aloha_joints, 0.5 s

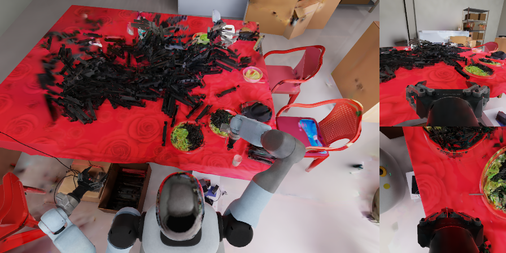R joints -104 -62 43 92 77 -27 -41, 484 -292 96, -1 0 -100, 94 -34 0, 4. L joints 91 -71 -102 -117 -27 30 76, 298 447 213, 89 -37 -27, -38 -92 0, 104. Camera -90 -8 1246, 55 -2 -84, 0 -100 3
[1.595, -1.236, -1.777, -2.050, -0.467, 0.529, 1.320, 1.00, -1.814, -1.086, 0.757, 1.612, 1.341, -0.464, -0.724, 0.04]

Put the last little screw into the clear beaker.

[1.595, -1.236, -1.777, -2.050, -0.467, 0.529, 1.320, 1.00, -1.634, -1.032, 0.533, 1.772, 1.491, -0.468, -0.614, 0.01]
